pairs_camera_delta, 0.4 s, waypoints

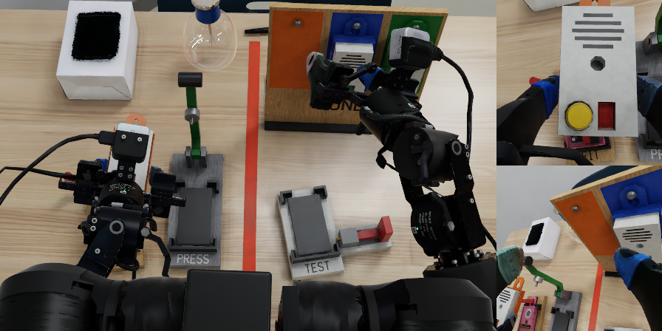R 117 -132 866, -41 -61 68, 82 7 56, 79. L -172 5 955, -9 -37 92, 97 16 16, 60. Camera 1012, 0 -42 -91

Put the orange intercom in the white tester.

R: position x=-50 y=+11 z=-25 rotation rx=-15.6 ry=-20.9 rz=+2.4 grip=+1 | L: position x=+12 y=-48 z=-30 rotation rx=+11.4 ry=-12.3 rz=+23.2 grip=-41
